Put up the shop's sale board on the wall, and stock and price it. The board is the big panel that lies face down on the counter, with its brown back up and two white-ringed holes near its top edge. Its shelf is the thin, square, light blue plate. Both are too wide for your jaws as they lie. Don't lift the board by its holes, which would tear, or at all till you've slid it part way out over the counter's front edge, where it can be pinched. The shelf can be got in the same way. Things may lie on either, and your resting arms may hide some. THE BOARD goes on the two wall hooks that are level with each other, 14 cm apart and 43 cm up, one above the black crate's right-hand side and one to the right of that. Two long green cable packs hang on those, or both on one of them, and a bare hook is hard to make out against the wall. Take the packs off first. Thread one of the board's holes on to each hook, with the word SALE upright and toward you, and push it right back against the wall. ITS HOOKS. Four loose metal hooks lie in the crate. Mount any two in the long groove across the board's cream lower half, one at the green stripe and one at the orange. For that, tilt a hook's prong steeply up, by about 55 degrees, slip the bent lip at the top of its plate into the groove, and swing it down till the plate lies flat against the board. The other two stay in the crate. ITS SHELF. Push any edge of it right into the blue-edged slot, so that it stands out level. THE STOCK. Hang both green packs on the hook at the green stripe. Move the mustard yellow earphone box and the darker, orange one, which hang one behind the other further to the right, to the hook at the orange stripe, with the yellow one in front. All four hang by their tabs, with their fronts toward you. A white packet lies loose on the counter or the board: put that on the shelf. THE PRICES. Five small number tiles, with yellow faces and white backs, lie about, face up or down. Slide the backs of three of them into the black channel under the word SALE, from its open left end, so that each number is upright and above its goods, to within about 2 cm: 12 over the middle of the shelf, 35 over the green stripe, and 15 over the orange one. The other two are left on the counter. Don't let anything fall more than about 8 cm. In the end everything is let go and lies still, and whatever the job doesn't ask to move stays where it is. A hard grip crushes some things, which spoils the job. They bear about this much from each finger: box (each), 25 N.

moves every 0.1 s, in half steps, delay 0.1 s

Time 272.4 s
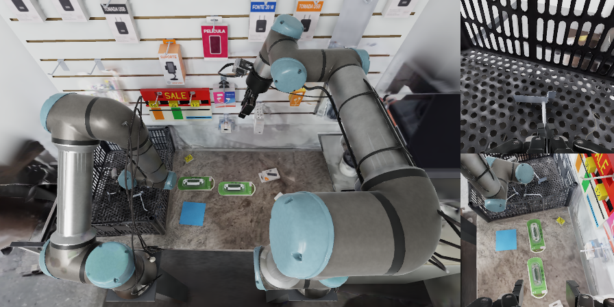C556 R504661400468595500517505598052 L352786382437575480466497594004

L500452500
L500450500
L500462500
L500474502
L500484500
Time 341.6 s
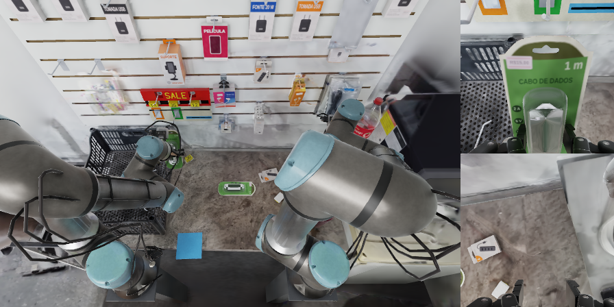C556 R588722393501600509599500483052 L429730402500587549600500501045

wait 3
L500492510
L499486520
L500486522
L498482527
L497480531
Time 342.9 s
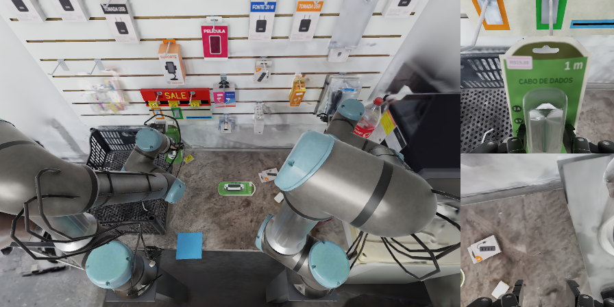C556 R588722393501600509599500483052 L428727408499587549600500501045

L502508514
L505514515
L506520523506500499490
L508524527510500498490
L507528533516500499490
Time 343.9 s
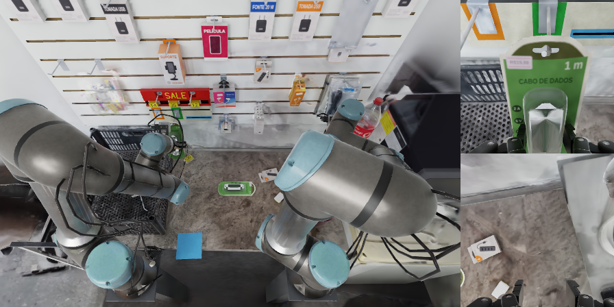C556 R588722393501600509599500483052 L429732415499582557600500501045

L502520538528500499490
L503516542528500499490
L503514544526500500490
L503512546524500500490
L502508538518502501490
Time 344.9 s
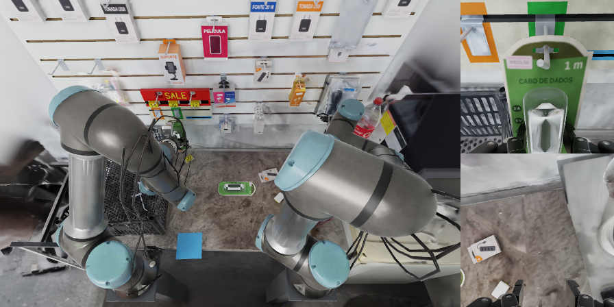C556 R588722393501600509599500483052 L430735427499566575600500501045

L501506532514500500490
L501506530512500500490
L501504528512500500490
L500504526510500500490
L500504522510500500490
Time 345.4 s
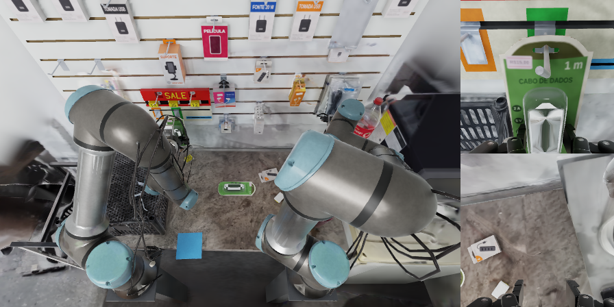C556 R588722393501600509599500483052 L430736432500560580600500501045

L499504518508500501490
L501504516508500501490
L500504514506500501490
L500504514506500501490
L500504514
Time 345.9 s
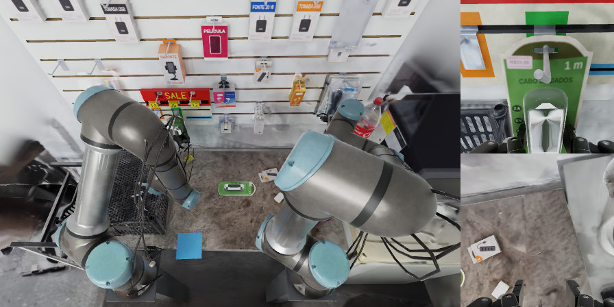C556 R588722393501600509599500483052 L430736435499557582600500501045

L500504512506500499490
L500504512
L500504510
L500504510504500499490
L499504508
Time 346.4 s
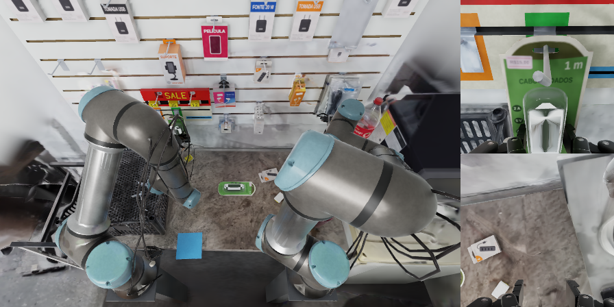C556 R588722393501600509599500483052 L430737437499555584600500501045

L499504508504500501490
L499504508
L499504508
L499504508504500499490
L499504508
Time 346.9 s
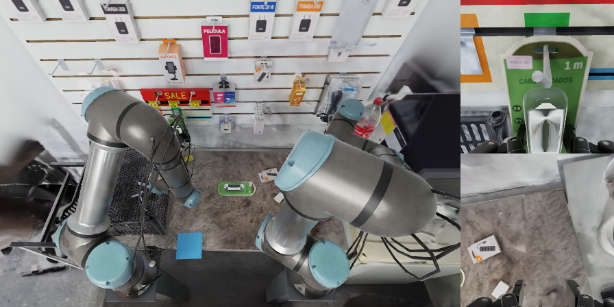C556 R588722393501600509599500483052 L430737438499553585600500501045

L499504508
L501504508504500499490
L501504506
L501502504
hold
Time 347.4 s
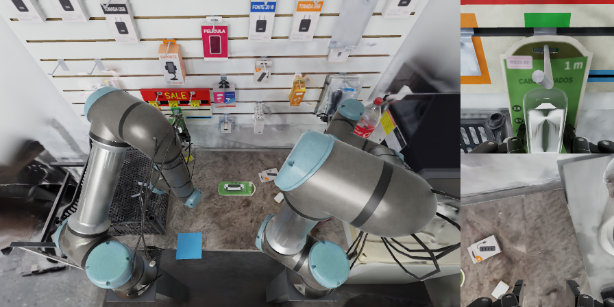C556 R588722393501600509599500483052 L430737439500552586600500501045

hold
hold
hold
hold
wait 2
L500500500500500500514
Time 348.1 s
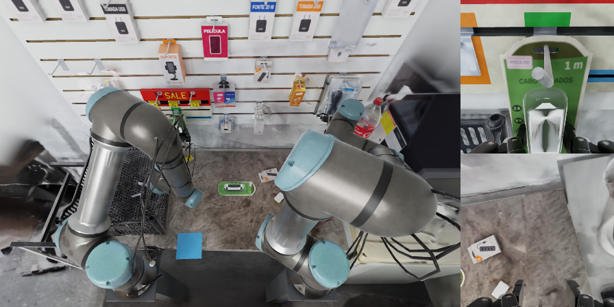C556 R588722393501600509599500483052 L430737440499551586600500501045

L500500500500500500514
L500500500500500500514
L500500500500500500514
L500500500500500500511
hold
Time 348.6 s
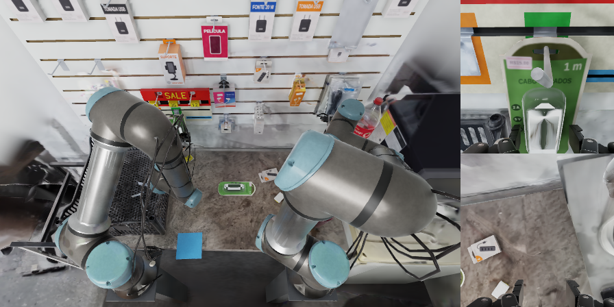C556 R588722393501600509599500483052 L430737440499551586600500501059

hold
hold
hold
hold
hold
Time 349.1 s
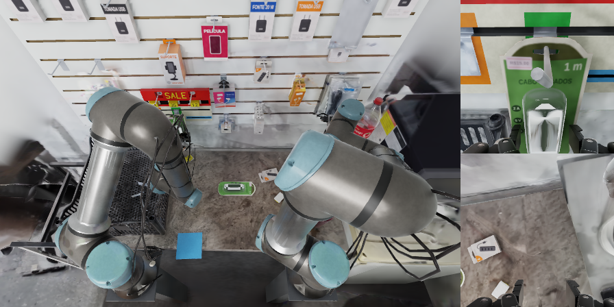C556 R588722393501600509599500483052 L430737440499551586600500501059

hold
hold
hold
hold
hold
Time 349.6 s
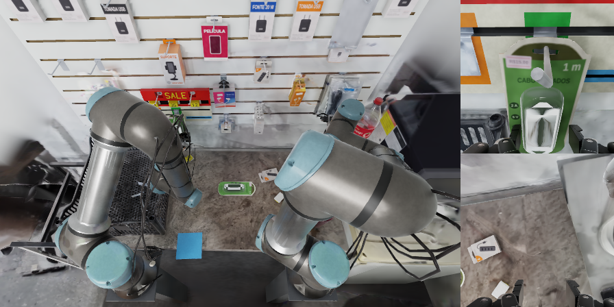C556 R588722393501600509599500483052 L430737440499551586600500501059

hold
hold
hold
hold
L501490480
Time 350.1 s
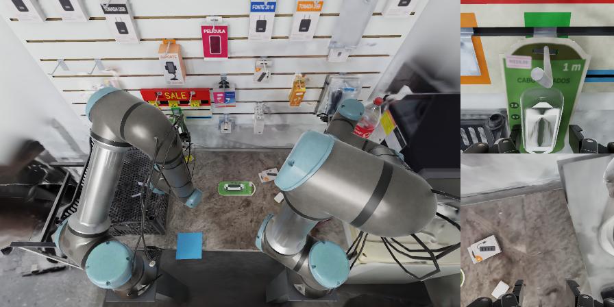C556 R588722393501600509599500483052 L430737440499551586600500501059

L501468445
L500458427
L502460437
L501470455
L502482473
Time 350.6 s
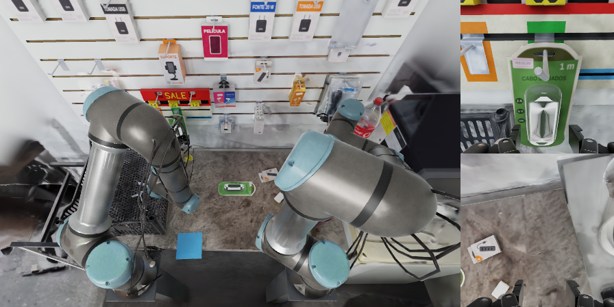C556 R588722393501600509599500483052 L430734433499551586600500501059

L502490488
L503494493
L502496498
hold
hold
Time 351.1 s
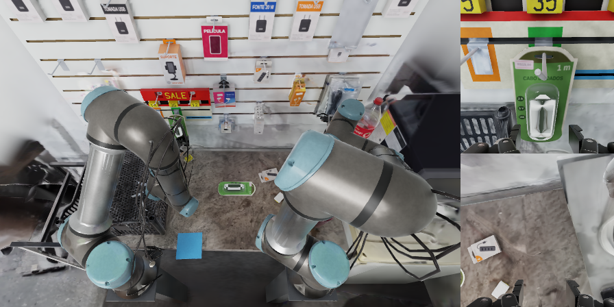C556 R588722393501600509599500483052 L430732430499551586600500501059

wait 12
L504502499499502504500
L516510497494508513500
L536524494488518528500
L557536489481528544500
L578548483473540561500
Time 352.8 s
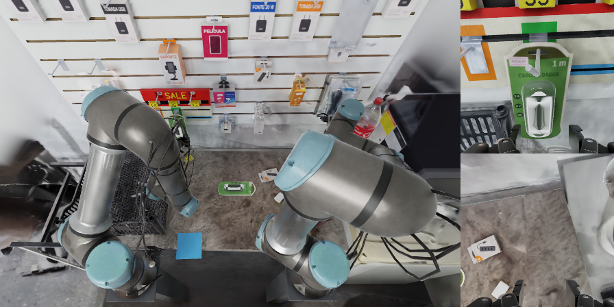C556 R588722393501600509599500483052 L433734430499554584600507496059

L593558475466552576500
L603566463460564590500
L608568452457574598500
L608566440454580605500
L602562431454586605500
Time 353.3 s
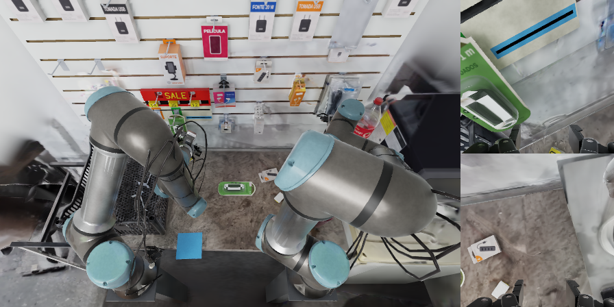C556 R588722393501600509599500483052 L445743426497567574586540467059

L593554426454588605500
L583544422455586598500
L569534424458582592500
L556524430464572579500
L543516442470560566500
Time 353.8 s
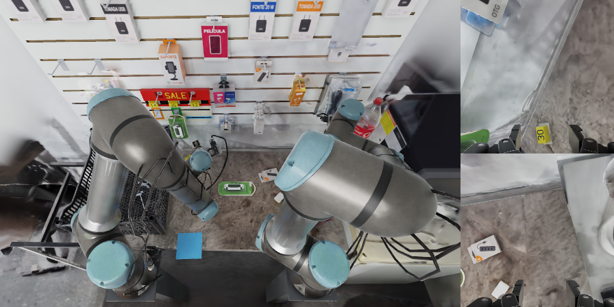C556 R588722393501600509599500483052 L458752415487579559534560427059

L531508456477546548500
L522504472485530531500
L514500484493518517500
L509498492497508509500
L506496497
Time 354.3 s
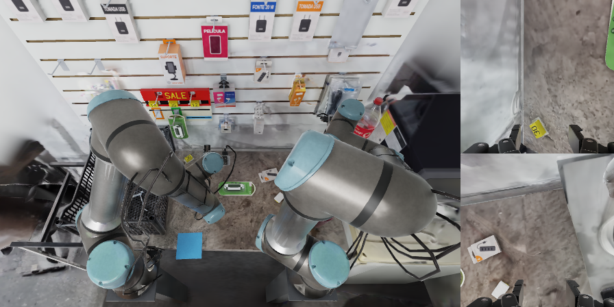C556 R588722393501600509599500483052 L463754408480582554502555417059

L504496499
L504496501
L504496501
L504498501
hold
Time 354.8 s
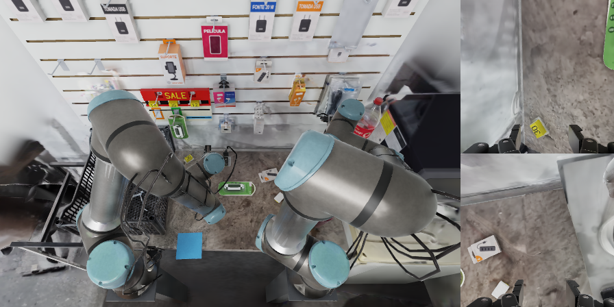C556 R588722393501600509599500483052 L463753408479582554500555417059

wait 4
L504504499498500500500
L516516499492502503500
L536534496485502505500
L558554493477502510500
L581572487470500513500
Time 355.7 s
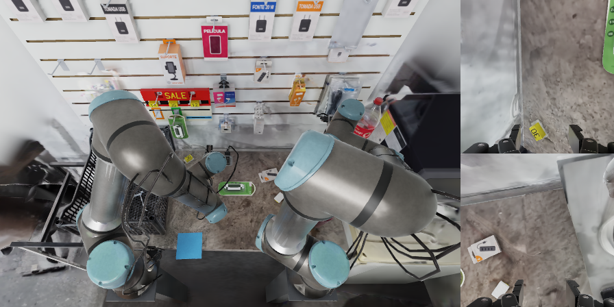C556 R588722393501600509599500483052 L465755408479583552500553415059

L598586478462498518500
L609596470457498521500
L615598459453496524500
L615596449450494526500
L610588442450492528500
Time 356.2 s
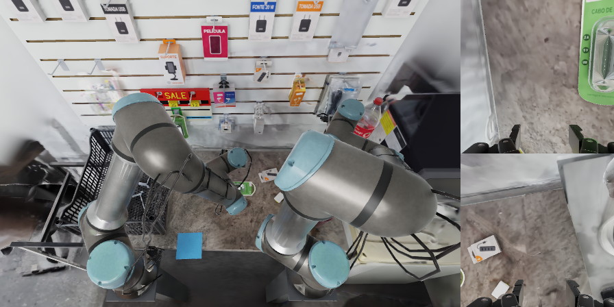C556 R588722393501600509599500483052 L480767405471589536496536407059

L603578435450490530500
L592566432454488530500
L580552432458488529500
L567540436464490528500
L552528445469490523500
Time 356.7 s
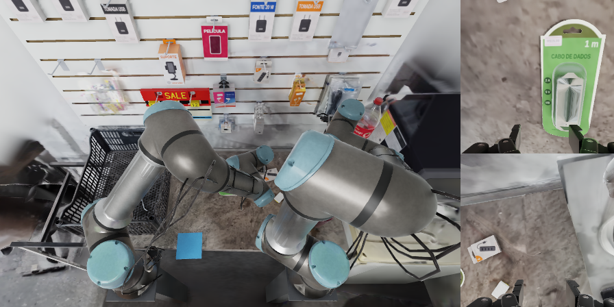C556 R588722393501600509599500483052 L495778396457590512498512401059

L536520458479494518500
L522512472486496512500
L511508482491498508500
L504506489495498505500
L501504494
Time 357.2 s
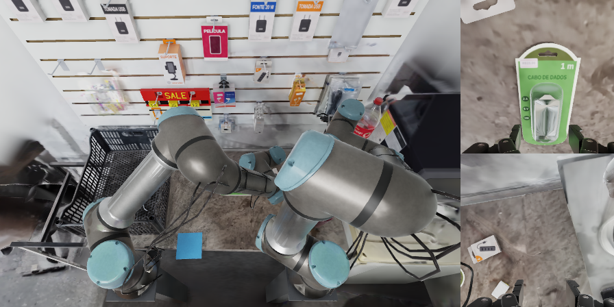C556 R588722393501600509599500483052 L501781390449586500500501400059

L499504496
L500502498
L498502498
hold
hold
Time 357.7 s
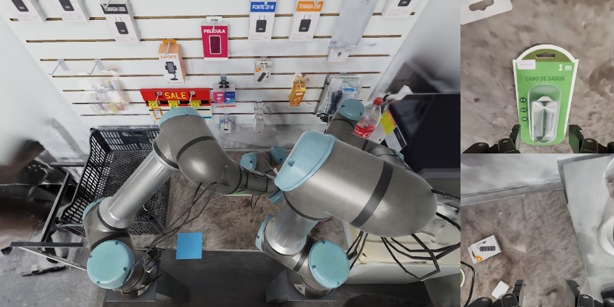C556 R588722393501600509599500483052 L501781390448586499501500400059

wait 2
L494510501
L488520500
L486524500
L482530501
L478534502
L480532501
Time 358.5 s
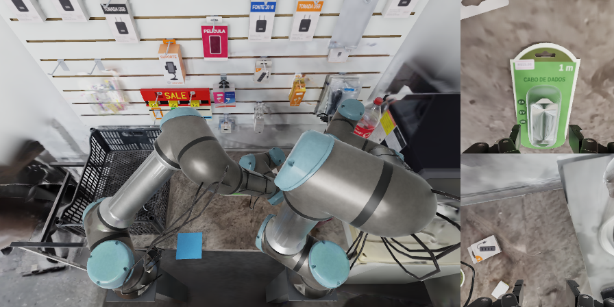C556 R588722393501600509599500483052 L500784390448586499501500400059

L478534502
L478534502
L480532501
L484524503500502500460
L488516502500502500460
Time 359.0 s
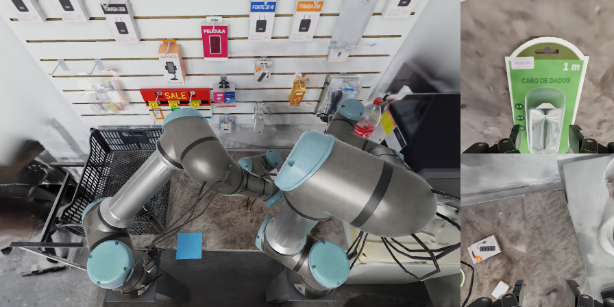C556 R588722393501600509599500483052 L497789390448586499501500400059

L492508501500502500460
L496504501
L498502500500500500460
L498502500500500500460
L498500500500500500460
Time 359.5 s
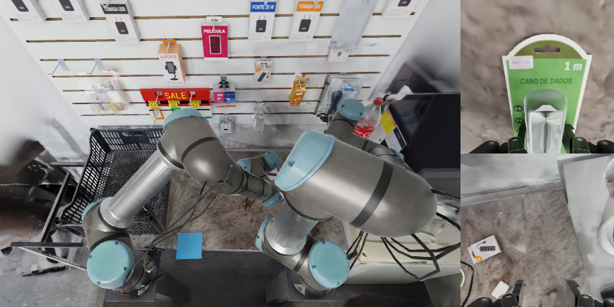C556 R588722393501600509599500483052 L496790390448586500500500400043

L498500500500500500460
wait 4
L498488500
L498476500
L498474500
L500464502
L500458502
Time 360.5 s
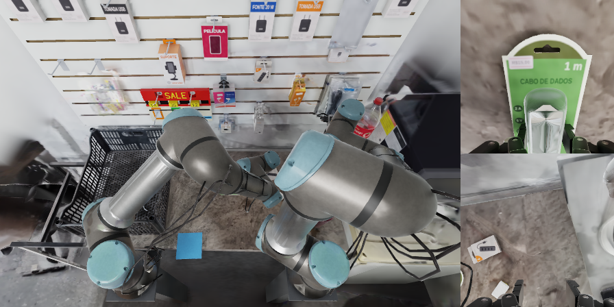C556 R588722393501600509599500483052 L496788390448586500500500400043

L500460502
L500456502
L500454502
L500460502
L500468502
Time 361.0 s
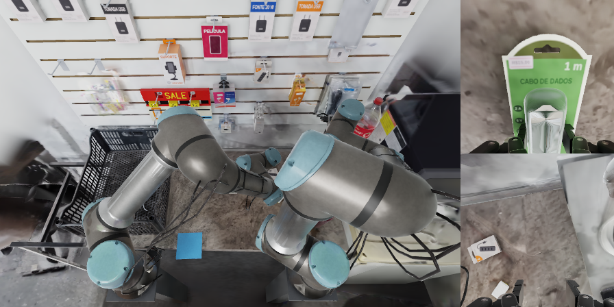C556 R588722393501600509599500483052 L496783390448586500500500400043

L500478502
L500486502
L500492502
L500494502
L500496502
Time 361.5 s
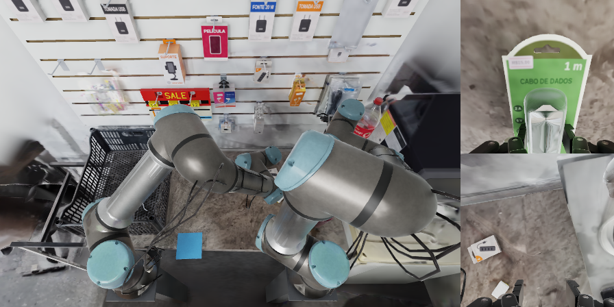C556 R588722393501600509599500483052 L496780390448586500500500400043

hold
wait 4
L494496503504496497490
L482484513511488492490
L462464528524472484490
L436440545536454474490
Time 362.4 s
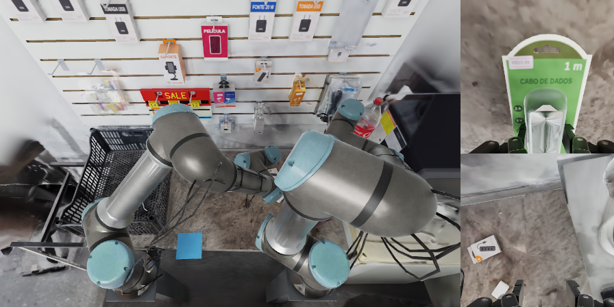C556 R588722393501600509599500483052 L494779391450587500503502400043

L408414555548434462490
L378392562559416452490
L352372562568402444490
L327358556573390438490
L309350545574384433490
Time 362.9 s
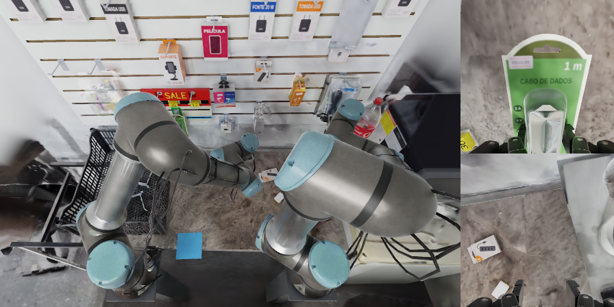C556 R588722393501600509599500483052 L478764400469594510544524413043

L296348529574382429490
L293352511569386428490
L300364494564392431490
L319380481555404436490
L346402474546422446490
